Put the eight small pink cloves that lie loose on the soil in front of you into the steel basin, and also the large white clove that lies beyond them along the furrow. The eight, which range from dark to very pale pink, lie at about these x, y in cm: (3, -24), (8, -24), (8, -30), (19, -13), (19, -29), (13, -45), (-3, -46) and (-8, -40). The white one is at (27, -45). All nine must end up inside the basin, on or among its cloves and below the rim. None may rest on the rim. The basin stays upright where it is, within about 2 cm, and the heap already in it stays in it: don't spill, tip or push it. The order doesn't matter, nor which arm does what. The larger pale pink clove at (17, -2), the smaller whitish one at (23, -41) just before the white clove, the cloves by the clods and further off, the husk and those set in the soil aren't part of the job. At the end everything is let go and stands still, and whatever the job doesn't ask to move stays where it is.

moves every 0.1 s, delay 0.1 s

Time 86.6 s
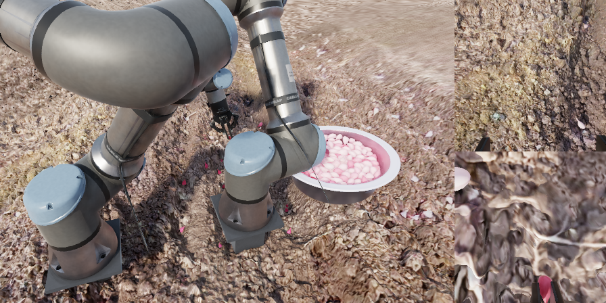C538 R503682515529593479594476525012 L370557441486588545595499531088

R499477500
R499485501
R499492501
R499496501
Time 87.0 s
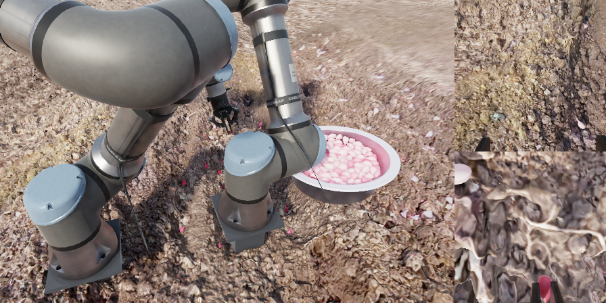C538 R503677515529593479594476525012 L370557441486588545595499531088

R499498501
R499499501
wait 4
R501493498
R503487497500501501490
R512470489500503504490
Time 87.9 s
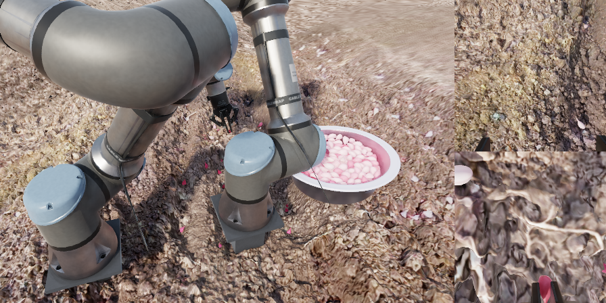C538 R502676515529593479594476524012 L370557441486588545595499531088

R521456481500504506490
R536441468500507510490
R549431457500509513490
R561430445501510515490
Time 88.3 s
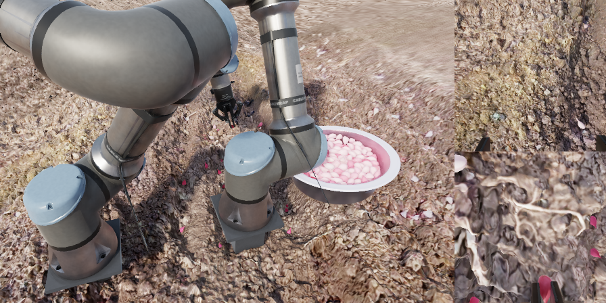C538 R508664510522595478596482520012 L370557441486588545595499531088

R569432437501511516490
R575440429501511516490
R578446424501511516490
R580454419501511515490
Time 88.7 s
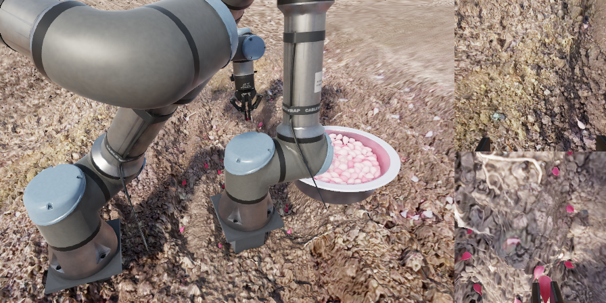C538 R525648496507597478599495511012 L370557441486588545595499531088

R580460416501511515490
R580467412501510515490
R579472410501510515490
R578478406501510514490
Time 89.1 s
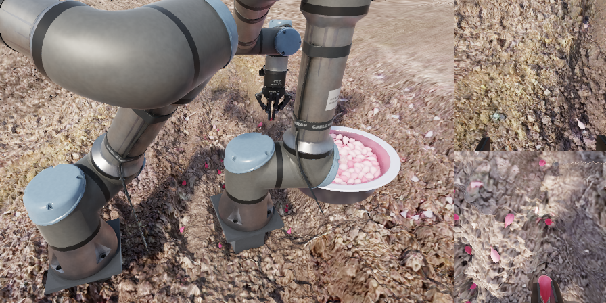C538 R545638476493597479600508502012 L370557441486588545595499531088

R576483404501510514490
R573489401501509513490
R570493399501509513490
R565500398501509513490
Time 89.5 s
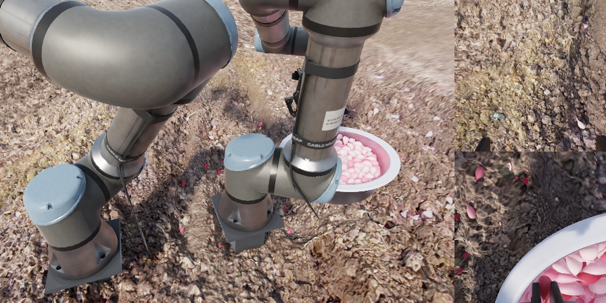C538 R563634453480596481598519494012 L370557441486588545595499531088

R561505398501509513490
R553512405501508512490
R546518413501507511490
R536524428501506509490
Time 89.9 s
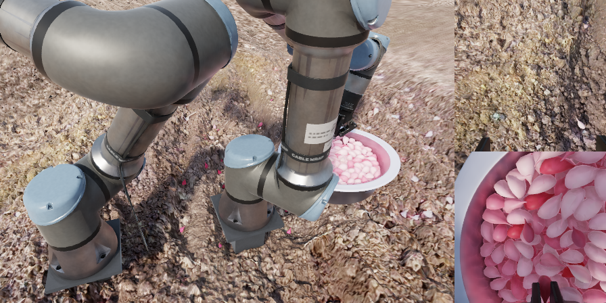C538 R578636430469594484595529488012 L370557441486588545595499531088

R527527441501505508490
R519526458501504506514
R512523471500503504513
R506517482500502503513
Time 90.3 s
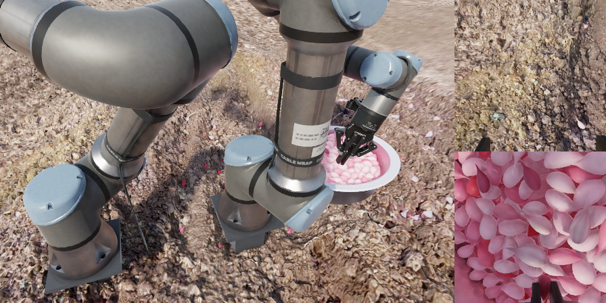C538 R585641417463592486593534484012 L370557441486588545595499531088

R503511489500501502513
R501507494500500501513
R500504496
R499503498
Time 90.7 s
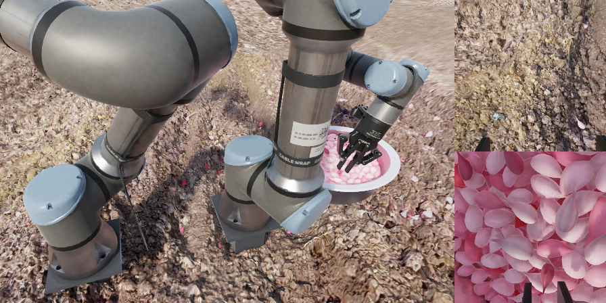C538 R585644415462592487592535484025 L370557441486588545595499531088

R499502498
R499502498
hold
hold
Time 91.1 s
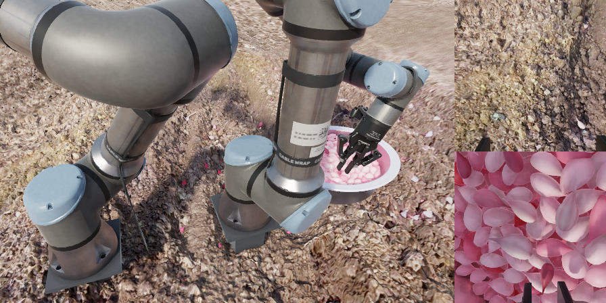C538 R585644415462592486592536484025 L370557441486588545595499531088

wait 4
R501493503
R501487505
R500472517501499498500
R499459530502498497500
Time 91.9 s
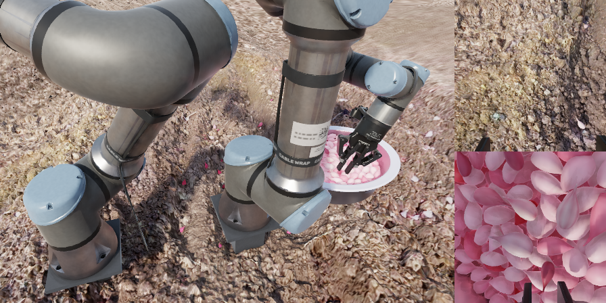C538 R585643415462591486592536484025 L370557441486588545595499531088

R492454554503496495500
R485452574504495493500
R471463589505493492500
R459473598505492490500
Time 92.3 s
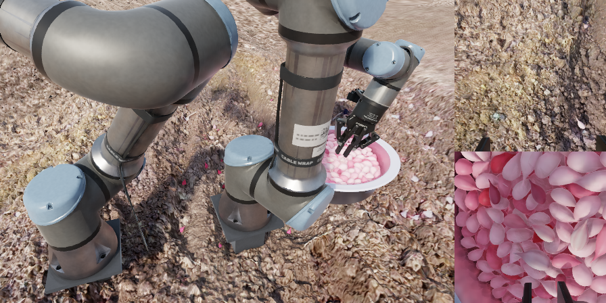C538 R582631431468594487594531489025 L370557441486588545595499531088

R445488598506491489500
R434499597507491489500
R423513587507490488500
R415523579508490488500
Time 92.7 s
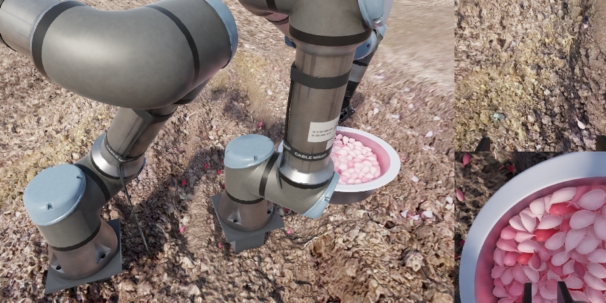C538 R571630452476597489597523496025 L370557441486588545595499531088

R410536566508489487500
R407546555508489486500
R413556541508489487500
R419563529508489487500
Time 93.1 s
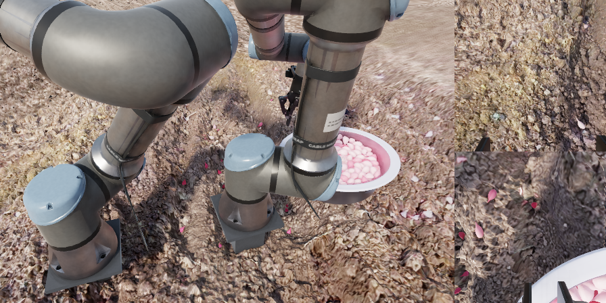C538 R549639468488599494599512506025 L370557441486588545595499531088

R435562517507491489500
R448560509506492491500
R464548504504494493500
R476538501503496495500
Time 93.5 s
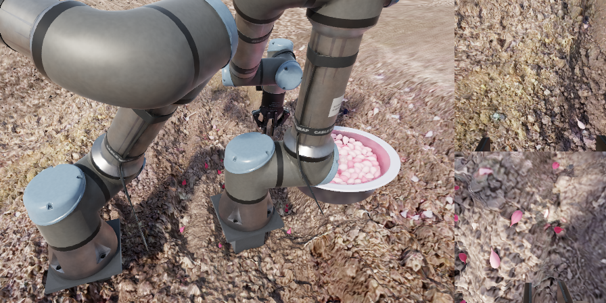C538 R534654472497600499599503514025 L370557441486588545595499531088

R486524500502498497500
R492514500
R496508500
R498504500
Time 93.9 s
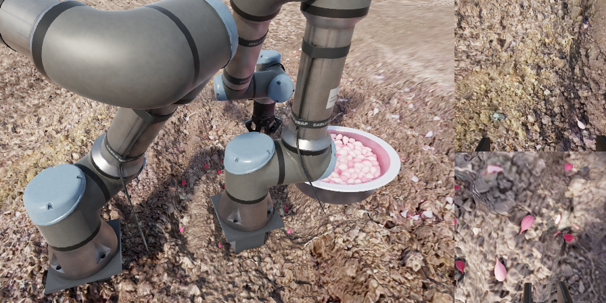C538 R531660472500600500599500516025 L370557441486588545595499531088

R499502500
hold
hold
hold
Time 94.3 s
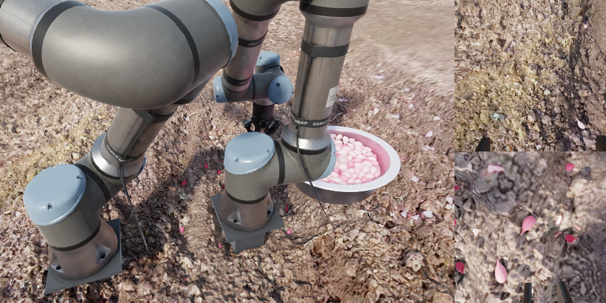C538 R531660472500600500599500516025 L370557441486588545595499531088

hold
R499500502498503500500
R498501504497506500500
R494502510493516501500
R491502515489525502500
R488504521485534502500
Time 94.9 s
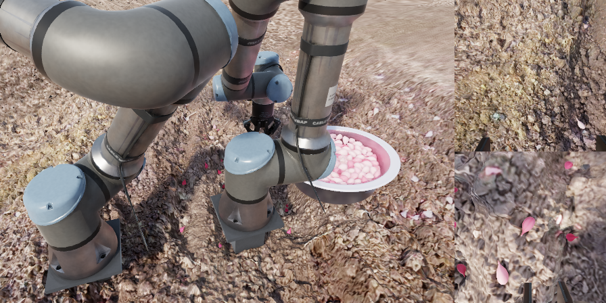C538 R530661473500600497600501508025 L370557441486588545595499531088

R486506524482541503500
R486511524482540503500
R487515522483538502500
R490515518487530502500
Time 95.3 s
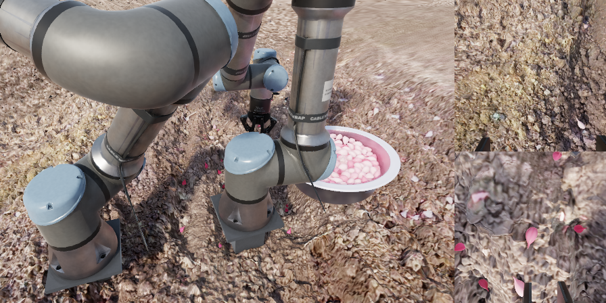C538 R526662479494598483597502476025 L370557441486588545595499531088

R492515514490522501500
R495511509494514501500
R497507505496508500500
R499504503498505500500
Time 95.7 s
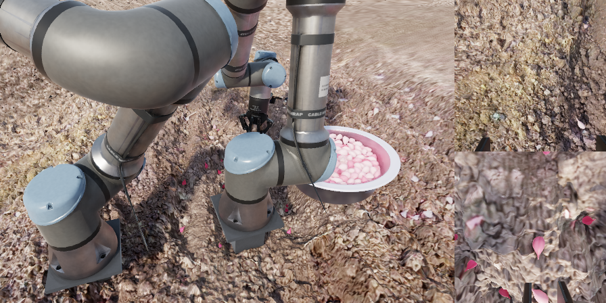C538 R524666482490597477591500459025 L370557441486588545595499531088

R500502501
hold
hold
hold
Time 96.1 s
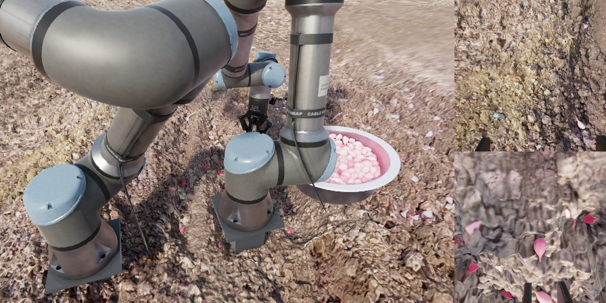C538 R524666482489597476590500457025 L370557441486588545595499531088

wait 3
R500505500502499504500
R501510500504499508500
R502520500507499515500
R503528500509499520500
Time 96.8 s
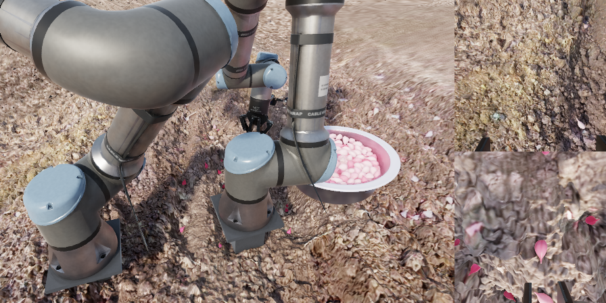C538 R525668482485597478590504457025 L370557441486588545595499531088

R503533500510499521500
R503536500510499520500
R501532500507499515500
R499528500505500510500
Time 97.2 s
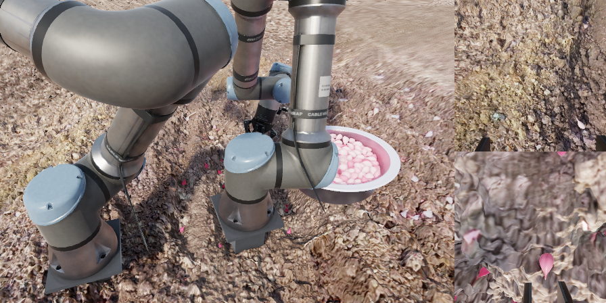C538 R525676483469594486588523459025 L370557441486588545595499531088

R498521500503500505500
R497516500
R498511500
R498508500
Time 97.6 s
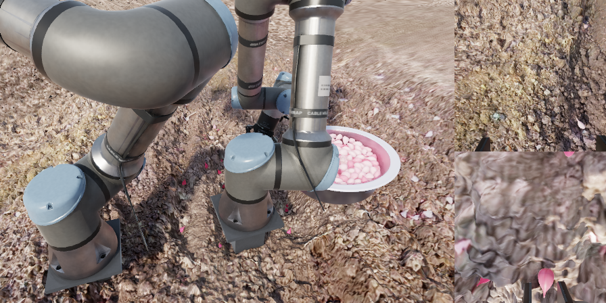C538 R525680483465593488587528459025 L370557441486588545595499531088

R498506500
R498505500
R498504500
R498503499
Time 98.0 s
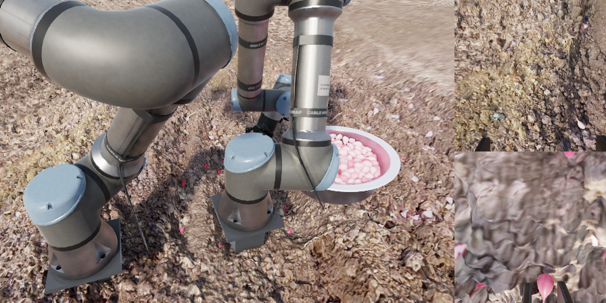C538 R525682483465593488587528459025 L370557441486588545595499531088

R498503499
R498503499
R499502499
R499502499
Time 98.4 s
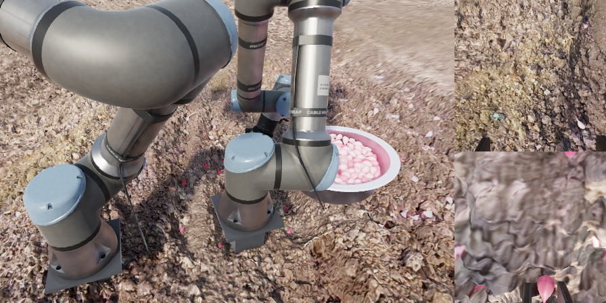C538 R525682483465593488587528459025 L370557441486588545595499531088

hold
hold
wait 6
R500500501
R500501501500500500476
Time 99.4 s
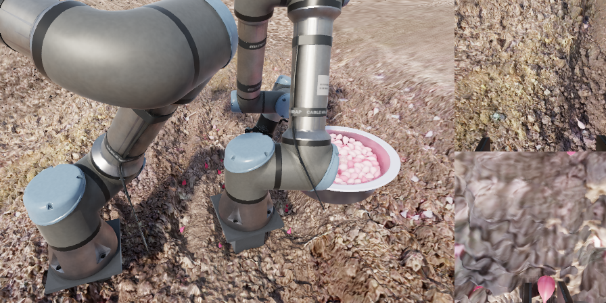C538 R524683483465593488587528459025 L370557441486588545595499531088

R500501501500500500476
R500501501500500500476
hold
R500500501500500500482
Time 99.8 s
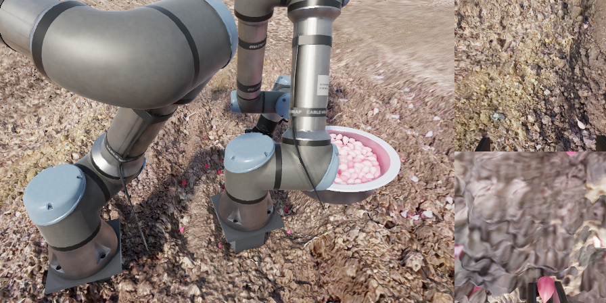C538 R524683483465593488587528459012 L370557441486588545595499531088

R500500500500500500488
R500500500500500500488
R500500500500500500488
hold
R500495499
R500490500
R500477499
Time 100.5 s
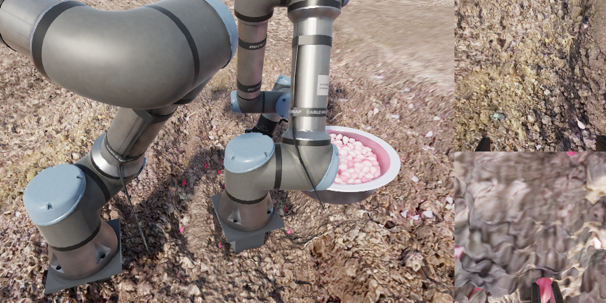C538 R524683483465593488587528459012 L370557441486588545595499531088

R500466500
R500465500
R500467501
R500476500
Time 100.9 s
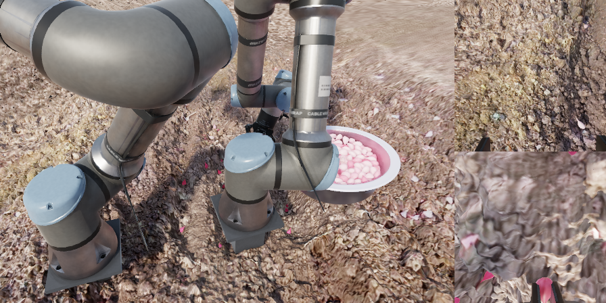C538 R524676483465593488587528459012 L370557441486588545595499531088

R500484500
R500491500
R500495500
R500497501
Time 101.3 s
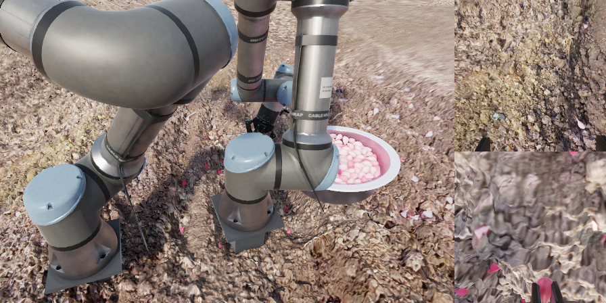C538 R524672483465593488587528459012 L370557441486588545595499531088

R500498501
hold
hold
hold
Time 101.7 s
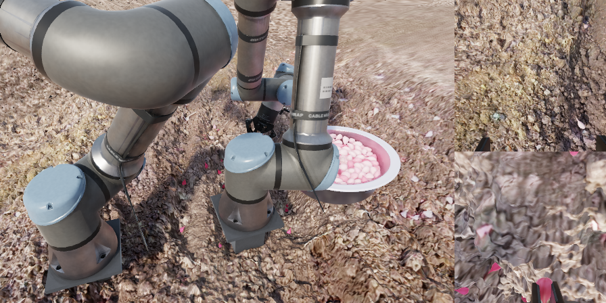C538 R524672483465593488587528460012 L370557441486588545595499531088

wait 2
R502494500
R504487500
R513468499500500499490
R523451498500500498490
R542434494500500496490
R557422490500500495490
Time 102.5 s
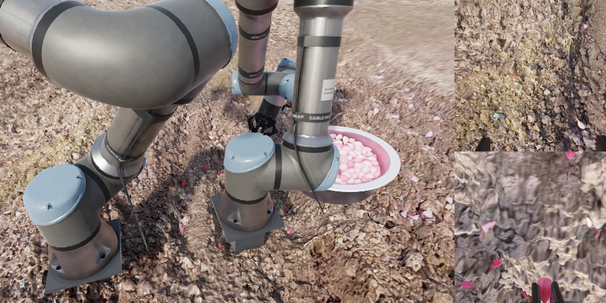C538 R528663483466593488587527460012 L370557441486588545595499531088

R574420482500501494490
R585421474501501493490
R593430462501501493490
R597438453501501493490
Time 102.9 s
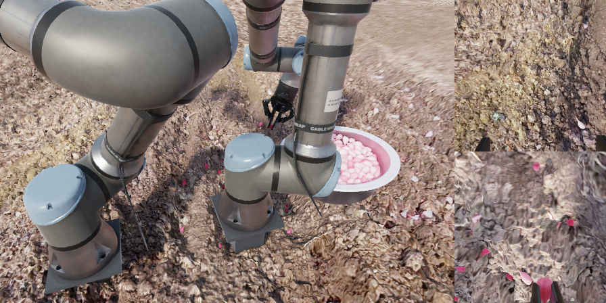C538 R546645479471595489589523459012 L370557441486588545595499531088

R598451441500501493490
R598461432500501493490
R592475422500500493490
R586487416500500493490
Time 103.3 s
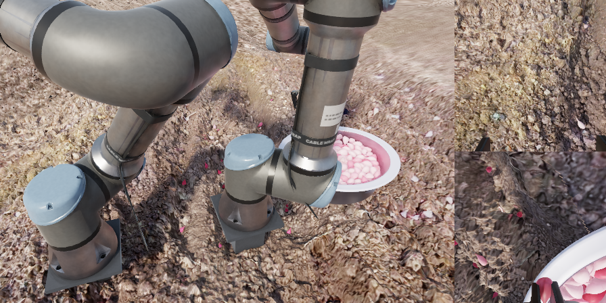C538 R569633465476597489589517459012 L370557441486588545595499531088

R572502417500500494490
R559515420500500494490
R543526433500501496490
R531533446500501496490
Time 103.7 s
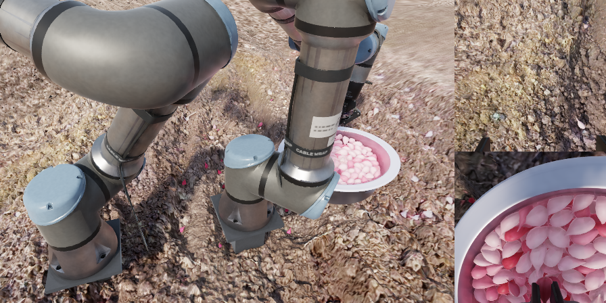C538 R586634446481598490590513459012 L370557441486588545595499531088

R519531462500501497514
R512528475500500498514
R506520485500500499514
R503513491500500500514
